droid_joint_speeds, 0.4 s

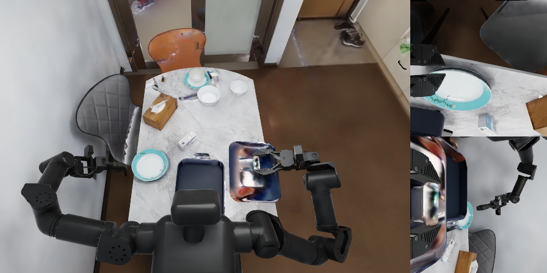R joints 27 -57 -44 -119 -49 23 89, 325 -276 291, 6 94 -34, 100 -7 0, 70. L joints -130 77 -152 -76 126 63 -23, 403 394 82, 17 -65 -74, 19 -72 67, 13. Camera -93 -18 1285, 50 -3 -87, -3 -100 2

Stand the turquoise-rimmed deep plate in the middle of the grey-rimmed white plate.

[0.00, 0.00, 0.00, 0.00, 0.00, 0.00, 0.00, 0.73, 0.01, -0.01, 0.00, 0.00, 0.00, 0.00, -0.01, 0.88]
